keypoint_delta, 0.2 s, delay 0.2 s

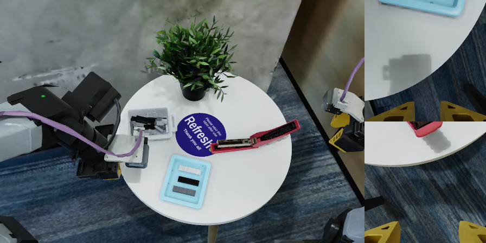R 356 630 375, -44 89 15, 32 0 95, 42. L -129 625 288, 31 95 6, -3 7 -100, 16. Camera 718, 1 84 54, 100 -1 0

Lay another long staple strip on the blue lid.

R500500500501500504498500496 L481506493500498495499501486
